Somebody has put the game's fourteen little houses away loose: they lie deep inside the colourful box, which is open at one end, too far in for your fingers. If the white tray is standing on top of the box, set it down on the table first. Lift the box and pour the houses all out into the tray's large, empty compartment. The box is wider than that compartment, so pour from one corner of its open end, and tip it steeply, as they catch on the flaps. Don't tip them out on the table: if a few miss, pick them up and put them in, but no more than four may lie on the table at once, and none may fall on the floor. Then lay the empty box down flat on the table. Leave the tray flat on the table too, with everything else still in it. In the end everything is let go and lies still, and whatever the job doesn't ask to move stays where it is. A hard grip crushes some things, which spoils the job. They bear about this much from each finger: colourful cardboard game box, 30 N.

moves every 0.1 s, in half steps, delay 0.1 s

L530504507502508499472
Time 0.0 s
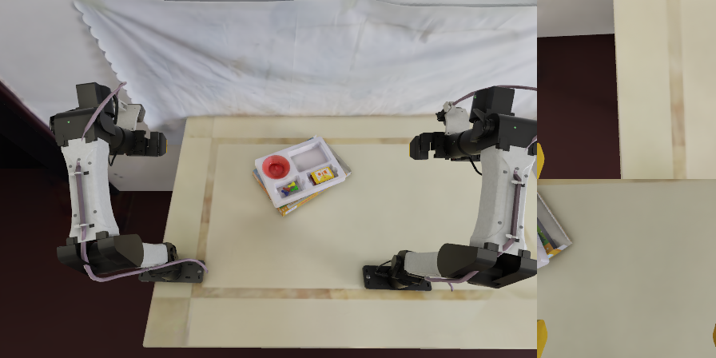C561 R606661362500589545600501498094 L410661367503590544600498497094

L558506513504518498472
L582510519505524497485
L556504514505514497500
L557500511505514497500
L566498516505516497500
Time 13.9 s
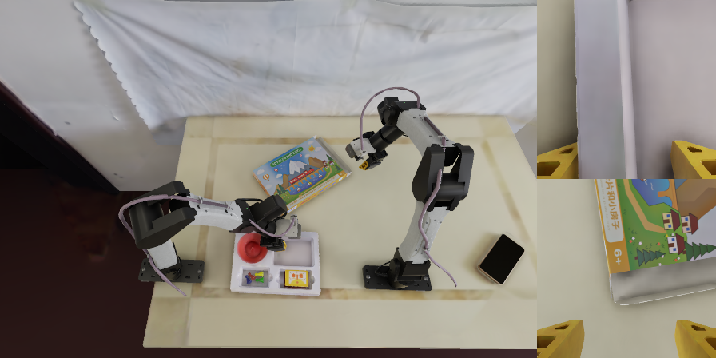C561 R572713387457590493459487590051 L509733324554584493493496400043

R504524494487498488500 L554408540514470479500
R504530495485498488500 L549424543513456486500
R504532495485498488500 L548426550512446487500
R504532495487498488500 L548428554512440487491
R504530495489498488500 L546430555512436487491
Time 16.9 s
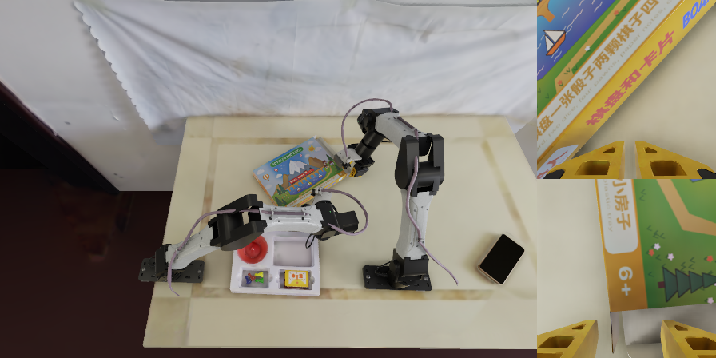C561 R568730385467591474455509589034 L529731350488575565594530483004

R504512487495500496500 L510470524507492487500
R503508489 L510470524507492487500
R503504496 L509474522506492490500
L506478517505494493500
L503486510504498495500
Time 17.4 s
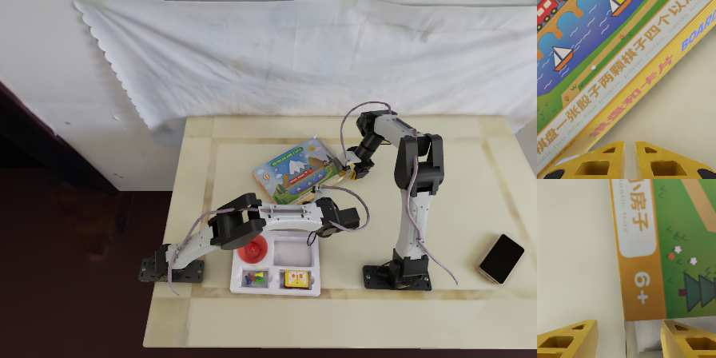C561 R569732383469591472455512589034 L530728353489573567596526487004

hold
hold
hold
hold
hold
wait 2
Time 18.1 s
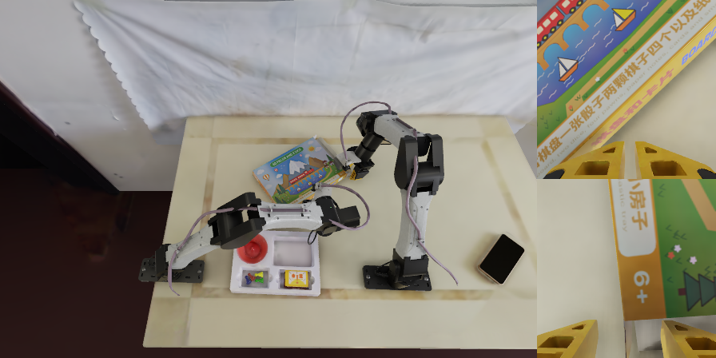C561 R569732383469591472455512589034 L530728353489573568596526488004

L502494499
L502494499
L502492499
R500498500500500500471 L502494499
R500498500500500500471 L502494499
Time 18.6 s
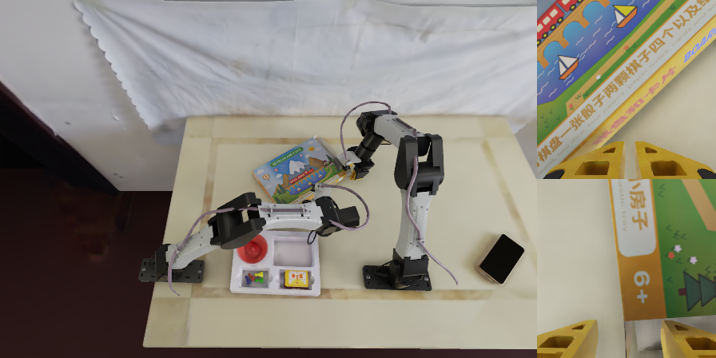C561 R569732383469591472455512589018 L530728353489573568596526488004

R500498500500500500487 L502494499
L502494499
L502494499
L502494499
L496496506
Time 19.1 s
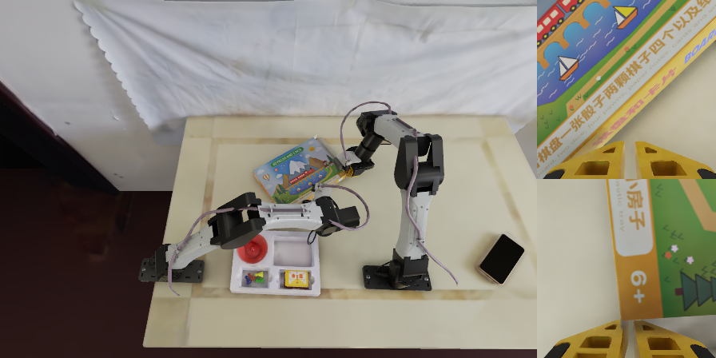C561 R569732383469591472455512589003 L530728353489573568596526488004

L488500513
R493496495500506500500 L472504521500498496500
R486494487497514499500 L456506527503496492500
R479490477495524498500 L444506531503496487500
R471488470494532496500 L439504529502496486500
